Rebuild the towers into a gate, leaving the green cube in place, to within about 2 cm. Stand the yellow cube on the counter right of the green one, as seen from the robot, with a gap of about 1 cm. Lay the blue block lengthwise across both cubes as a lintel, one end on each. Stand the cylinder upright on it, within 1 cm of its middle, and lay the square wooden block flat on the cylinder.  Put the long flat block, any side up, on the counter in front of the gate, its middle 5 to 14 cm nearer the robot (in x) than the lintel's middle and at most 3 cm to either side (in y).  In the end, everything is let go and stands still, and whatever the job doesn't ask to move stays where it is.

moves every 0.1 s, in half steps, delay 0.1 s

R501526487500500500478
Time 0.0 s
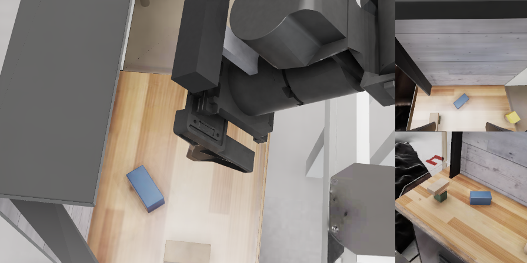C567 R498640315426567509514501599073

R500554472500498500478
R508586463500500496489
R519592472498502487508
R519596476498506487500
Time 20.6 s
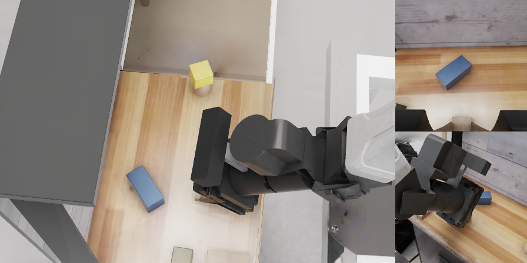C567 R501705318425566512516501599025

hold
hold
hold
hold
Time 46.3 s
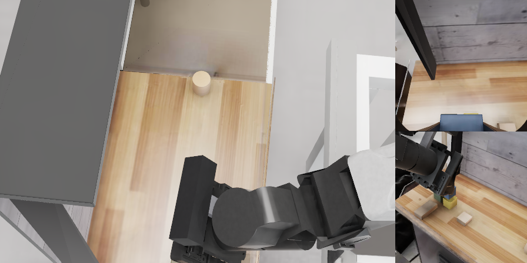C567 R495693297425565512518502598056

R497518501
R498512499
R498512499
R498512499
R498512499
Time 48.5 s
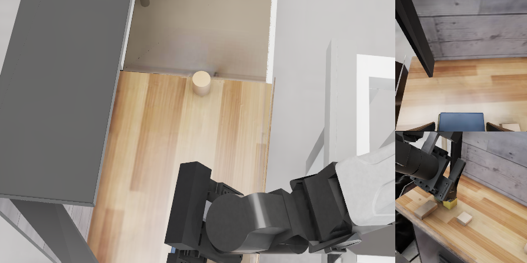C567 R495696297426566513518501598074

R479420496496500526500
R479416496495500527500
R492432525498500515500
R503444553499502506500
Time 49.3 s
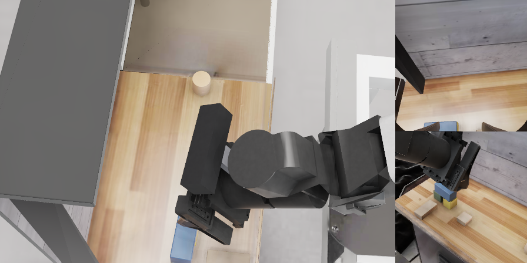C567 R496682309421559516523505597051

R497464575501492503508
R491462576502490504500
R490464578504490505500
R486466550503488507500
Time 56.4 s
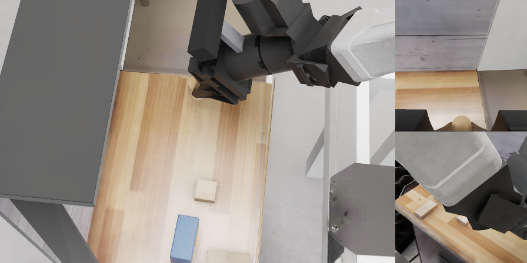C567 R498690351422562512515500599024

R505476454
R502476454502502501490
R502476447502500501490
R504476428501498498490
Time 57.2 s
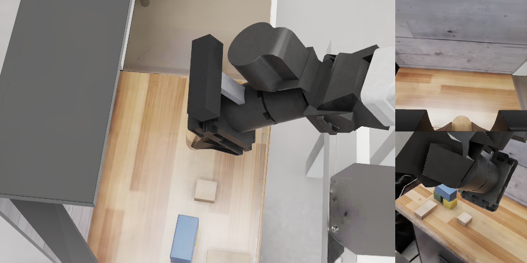C567 R498685329423564504505500600024

R502484450
R502484454500504500490
R504486447501502498490
R503484434500500500490
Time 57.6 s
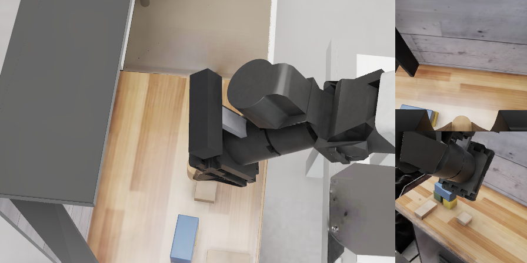C567 R498685317424565500500501600024

R499482451
R501482463499506502490
R501484471500506500490
R500484469
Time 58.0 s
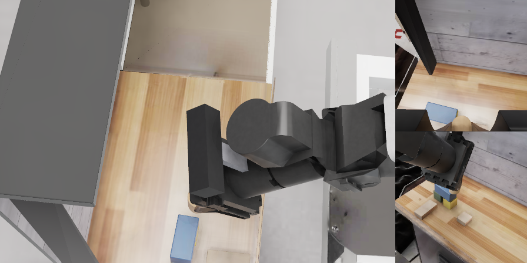C567 R499684306425566496496502600024

R496478476500506504490
R493476481500506504490
R493476489500506504490
R490474489501504505490
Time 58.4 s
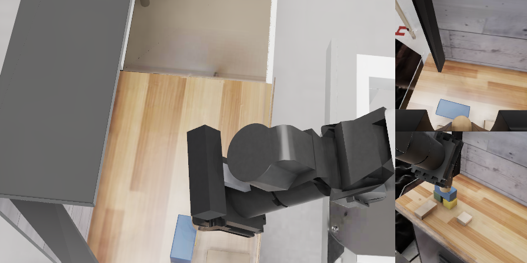C567 R500685301426567495495502600024

R488472488500504507490
R487470487500504507490
R487468487500504507490
R485468493500506507490
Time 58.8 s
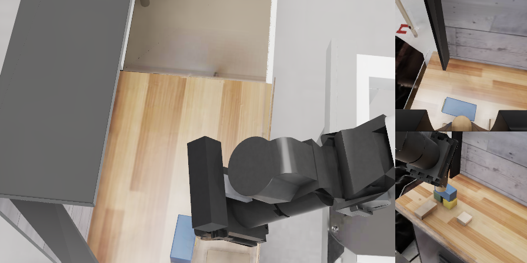C567 R501685298427568494494502600024

R481466500501506510490
R479464504501506510490
R479466504501506510490
R480466502501506510490
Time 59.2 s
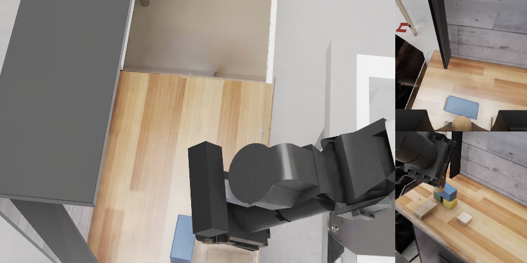C567 R501685297428569494494502600024

R480464502501504510490
R480466502499504509490
R483472501499502509490
R492488502
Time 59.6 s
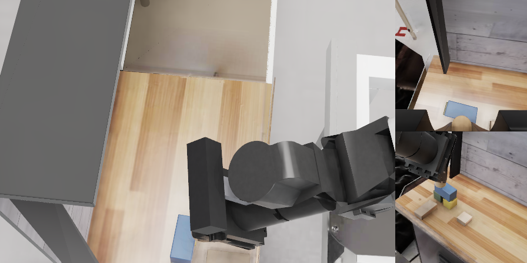C567 R499682297425566496496501600024

hold
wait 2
R494514499
R488524497
R489536498
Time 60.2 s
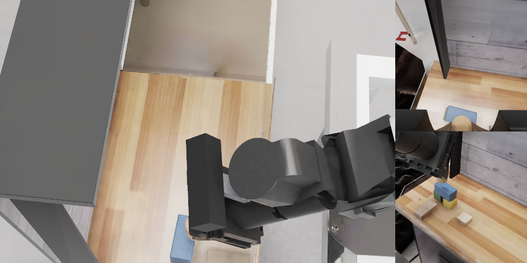C567 R497680297423563496496502600024

R497546501501500491490
R503540502501500491490
R504538500500500493490
R503536499500500493490
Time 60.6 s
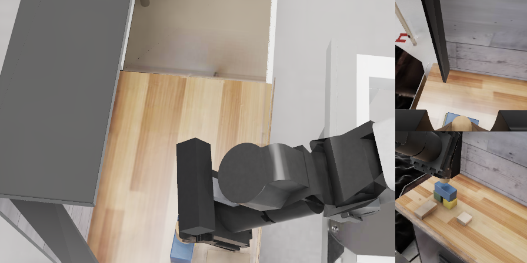C567 R495683297422563496496502600024

R504542500501500491490
R507544500501500491490
R506538501500500493490
R511534502501500491490
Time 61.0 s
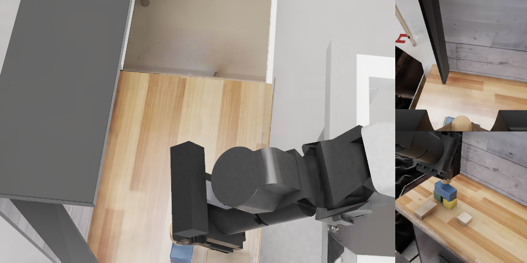C567 R493684297422562496496502600024

R516534500501500491490
R516530500501500491490
R515530502501500491490
R515530502501500491490
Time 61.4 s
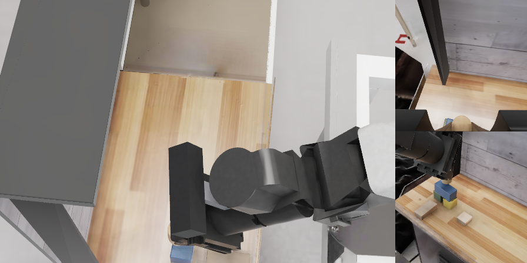C567 R492685297422563496496502600024

R515526502501500491490
R513520501
R510514499
R507510500
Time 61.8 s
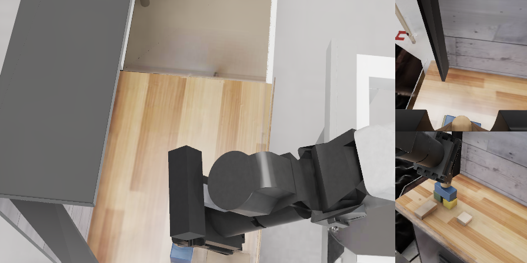C567 R493687297424565496496502600024

R504506500
R502504501
R503502499
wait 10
R502502501500500500518
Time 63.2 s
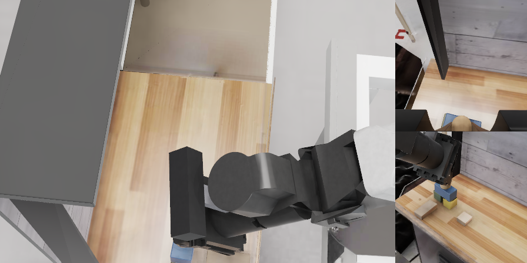C567 R494688297424565496496502600024

R502502501500500500518
R502502501500500500514
R496494500
R494494499
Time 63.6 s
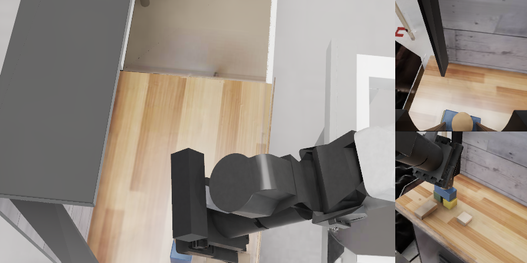C567 R495689297425566496496502600043

R494494499
R484444500499500521500
R477394500497500536500
R494400525497504531500
R517434550500510516500
R538480565499514497500
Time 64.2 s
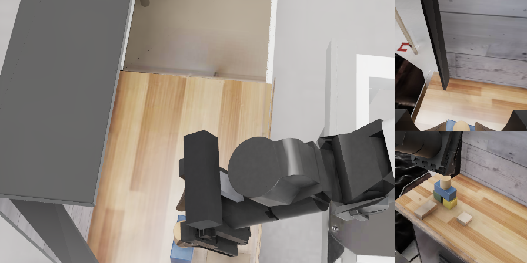C567 R494677299417556497498502600042

R546518563500512488509
R538528553500510493509
R531530542499506495506
R525530529500504496500
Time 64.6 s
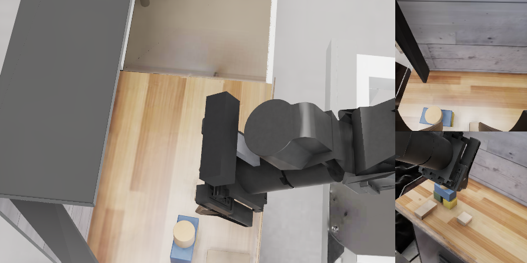C567 R501681310421562506510502600052

R514522520501502498500
R509520517500502500500
R509522517499502497500
R508524514
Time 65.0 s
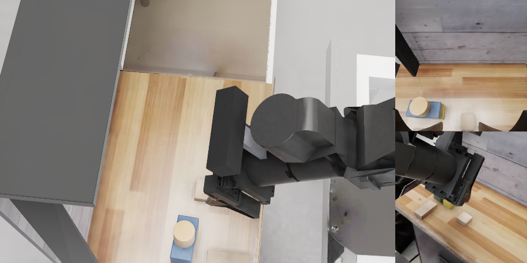C567 R504685314423563510514502599052

R506520509499500497500
R505516508
R505514508498500499500
R506514509
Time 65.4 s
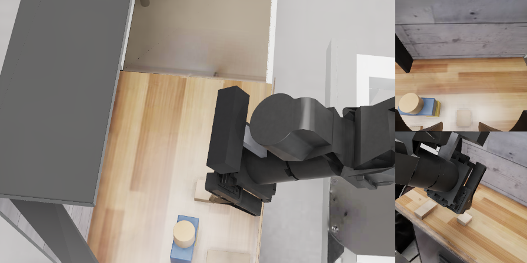C567 R505689316425565511516502599052

R505514508499498497500
R502510504
R500504500
hold
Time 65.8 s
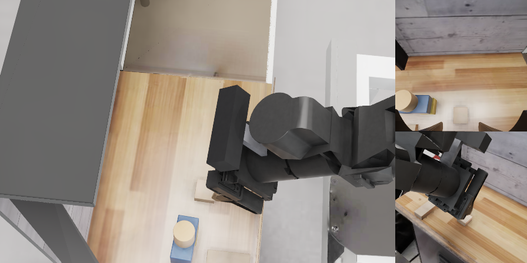C567 R506691317426566512517501598052

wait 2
R490522501
R485540502499498502500
R490554501
R498552499499500495500
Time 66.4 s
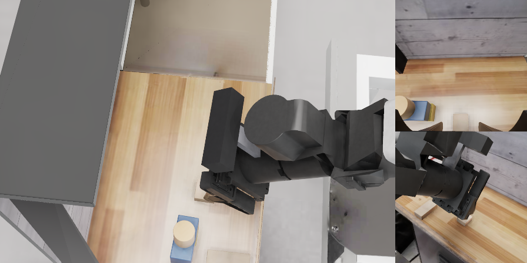C567 R503694318424564512516502599052

R498532499
R496524500
R496520500
R496520500
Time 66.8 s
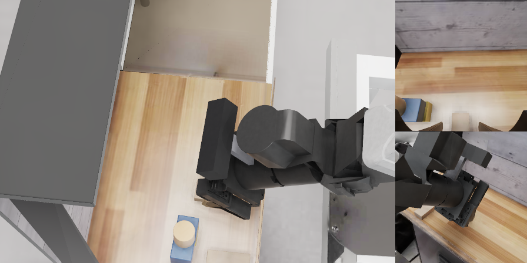C567 R502700318425565511516502599052

R498520499499502497500
R496520500
R496518500
R494516499
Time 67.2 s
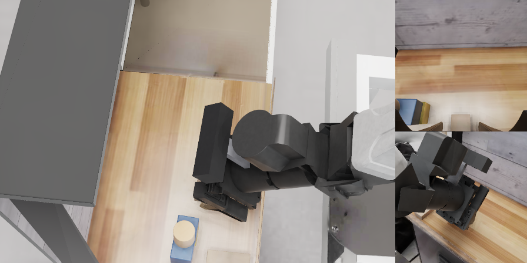C567 R502703318426566511516502599052

R497510498
R498506499
hold
hold
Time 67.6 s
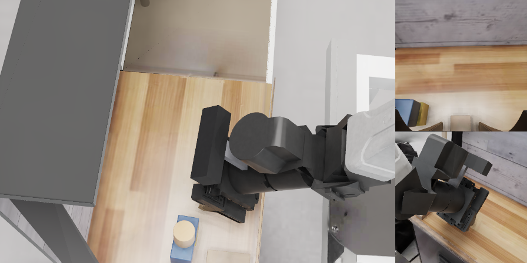C567 R501705318426566511516502599052

R498500499500502500463
R498500499500502500463
R498500499500502500478
R498500499500502500491
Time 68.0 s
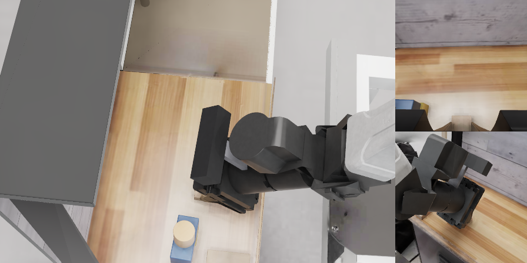C567 R501705318426566511517502599025

R499500502500502500491
R499500502500502500491
R485460502503500514490
R469422505505500526490
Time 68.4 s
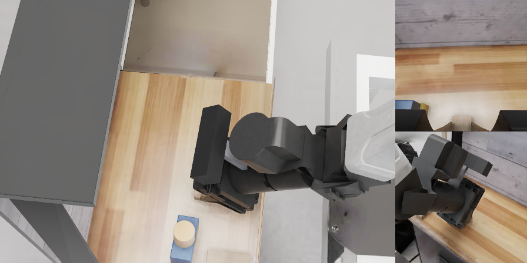C567 R501705318426566512517502598025

R470382491504500521490
R482362475502500508490
R479364450500500504490
R463362438500502512490
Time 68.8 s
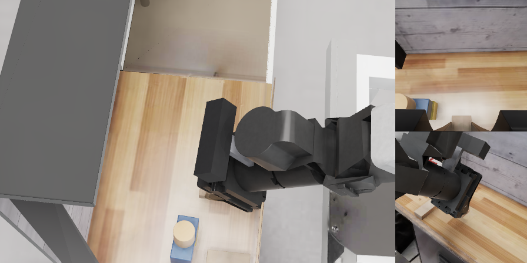C567 R502693315427567511516501599025

R468396441498504511490
R479428457499508509490
R484446472499508509490
R486450477499508509490
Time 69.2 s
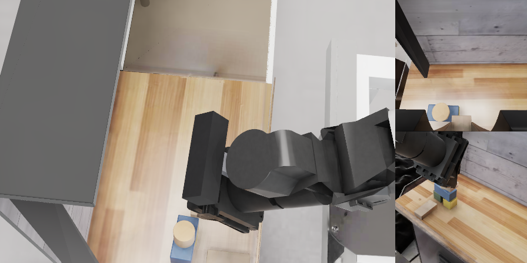C567 R500682305427568511515501599025

R483450482498506511490
R480448483498504511490
R482452484498502511490
R483452482498502511490
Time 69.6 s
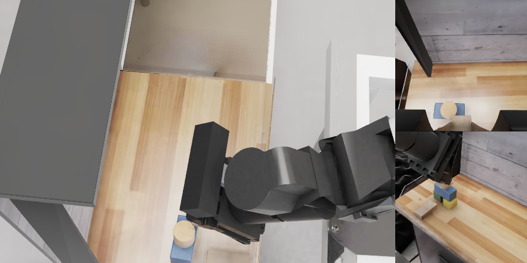C567 R500681302428569512517500599025

R485454482498502508490
R484456483498502508490
R481458489498502511490
R483462494498502511490
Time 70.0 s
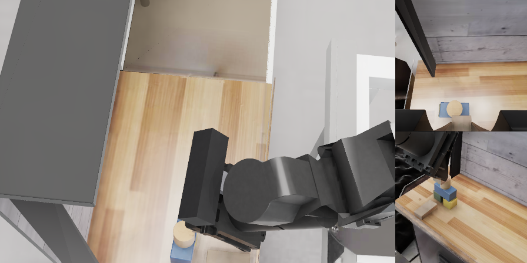C567 R500679299429569513517500598025

R486466496497500510490
R486466496498500508490
R486466496498500508490
R486468496498498508490
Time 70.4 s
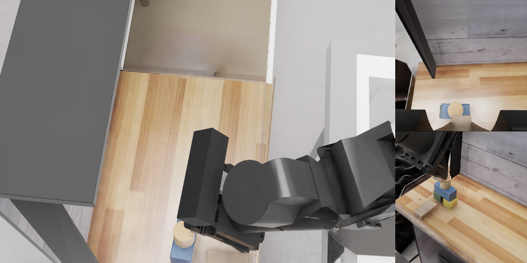C567 R500678299428569513518500598025

R492478498499498506490
R497490498
hold
hold
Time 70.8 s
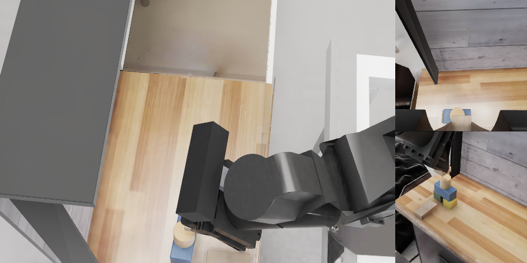C567 R498675299426566513518502598025

hold
R493512496
R489522495
R484532495
R490540497
R498538496
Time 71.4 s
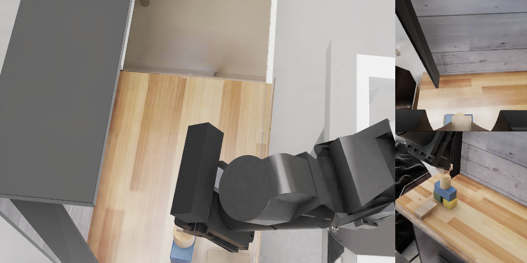C567 R496675299425564512518502598025

R499536497501500494490
R499538497
R501540498
R501542498501500494490
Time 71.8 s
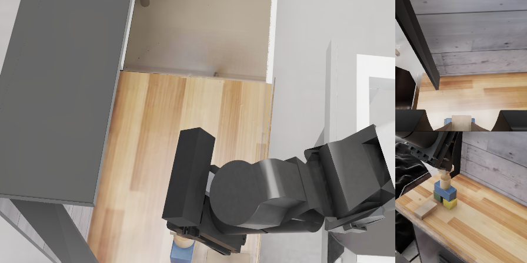C567 R494677298424564512518503598025

R504540500501500494490
R509538501502500492490
R513536501502500492490
R513534501502500492490
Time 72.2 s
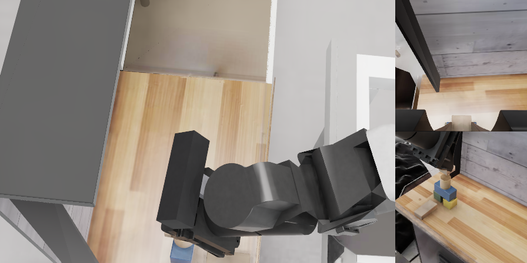C567 R492678298424564512518503598025

R513534501502500492490
R515534502501500491490
R517532503502500492490
R513524501501500494490
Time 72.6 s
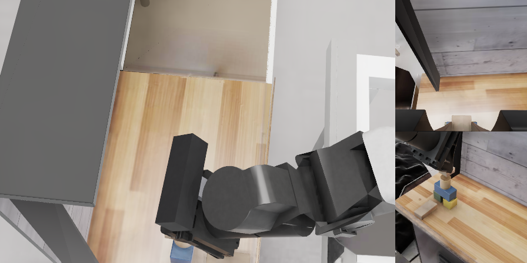C567 R493680298425565512518502598025

R508514502
R502504501
hold
hold
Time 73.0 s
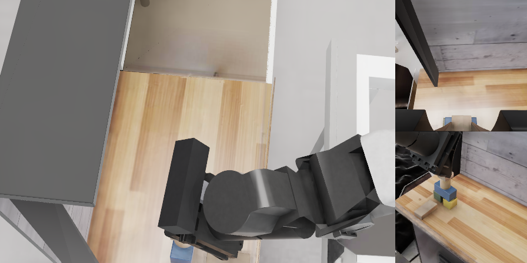C567 R494682298426566512518502598025

R502502501500502500519
R502502501500502500519
R502502501500502500514
hold
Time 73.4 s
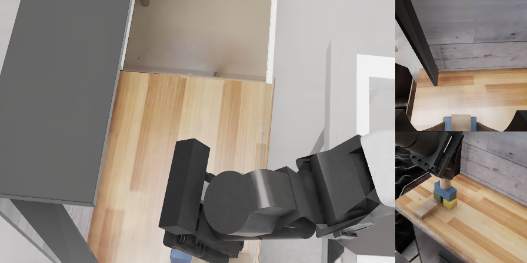C567 R494682298426566512518502598045

hold
hold
hold
hold
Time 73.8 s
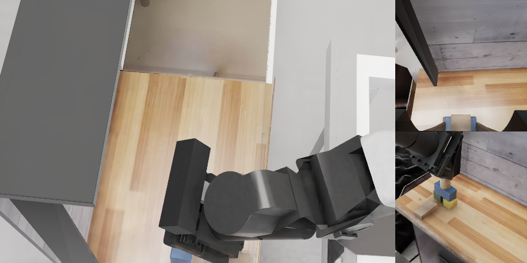C567 R494682298426566513518501598044

R496468500498500511500
R492438498496498521500
R526412492496498519500
R559400487498498515500
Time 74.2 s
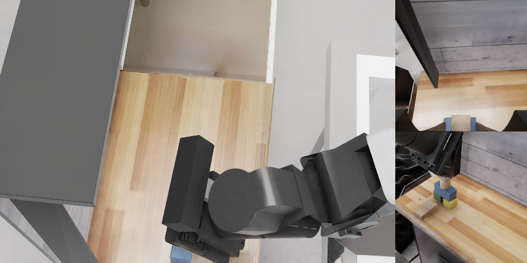C567 R495679298424564512518503598044

R551428489498498511500
R519456495498502511500
R505488503
R505498503
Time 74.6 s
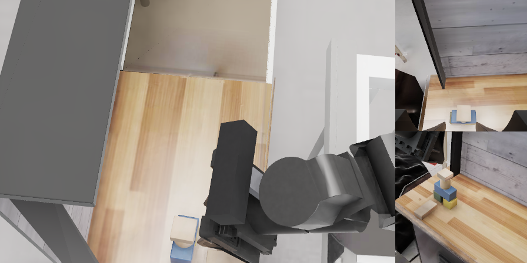C567 R501668296420559511517505598044

R505498503
R504498500
R503496499
R502494501
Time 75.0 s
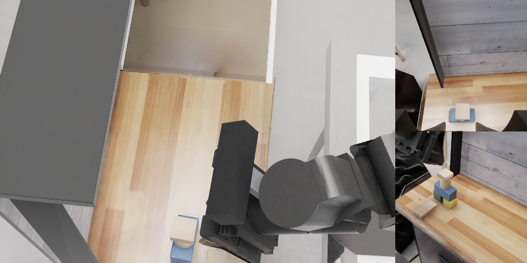C567 R501668296421560512518504598044

R500494500
R500492500
R499494502
R497494501
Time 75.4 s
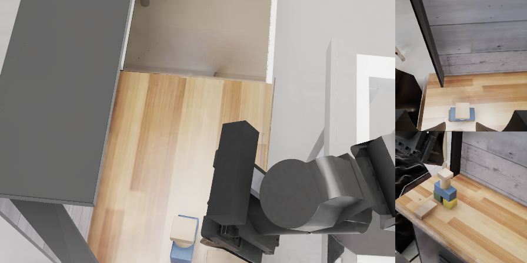C567 R502668296421560512518504598044

hold
hold
hold
hold
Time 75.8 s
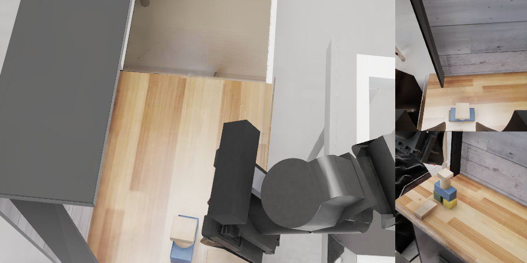C567 R502668296420559512518504598044

hold
hold
hold
hold
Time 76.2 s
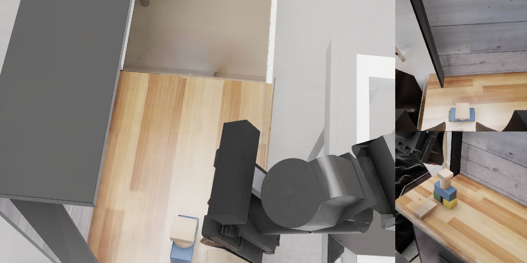C567 R502668296420559512518504598044

hold
hold
hold
hold
